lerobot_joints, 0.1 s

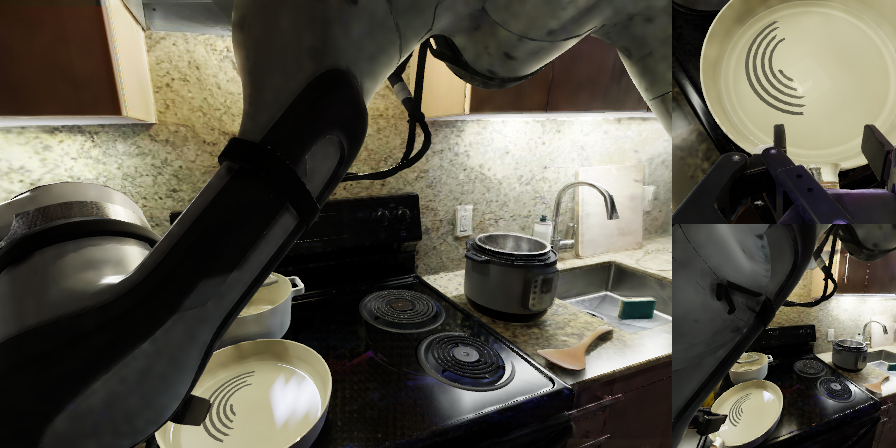R joints 35 33 32 -103 -59 105 -37, 401 457 205, 47 -43 -77, -72 -70 -4, 58. Camera -4 434 534, 86 -44 -26, -46 -89 -3
{"j1.pos": 34.8, "j2.pos": 33.0, "j3.pos": 32.0, "j4.pos": -103.4, "j5.pos": -58.7, "j6.pos": 104.6, "j7.pos": -36.7, "grip.pos": 66}

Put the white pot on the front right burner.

{"j1.pos": 28.7, "j2.pos": 29.3, "j3.pos": 32.9, "j4.pos": -108.0, "j5.pos": -56.6, "j6.pos": 111.0, "j7.pos": -41.4, "grip.pos": 66}
